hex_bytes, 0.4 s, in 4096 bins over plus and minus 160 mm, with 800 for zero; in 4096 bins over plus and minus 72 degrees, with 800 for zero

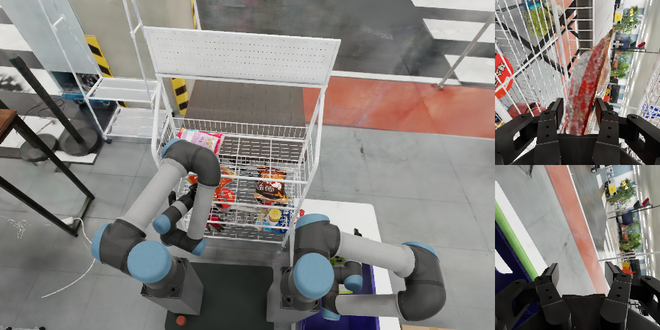R 587 1321 486, 30 31 90, 32 -92 21, 57. L -196 1161 660, 50 28 82, 8 -96 28, 39. Camera 1943, 2 82 57, 100 -3 0

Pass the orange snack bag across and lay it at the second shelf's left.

6303138D5AE77576E4DB28F170390C80D86A80C890
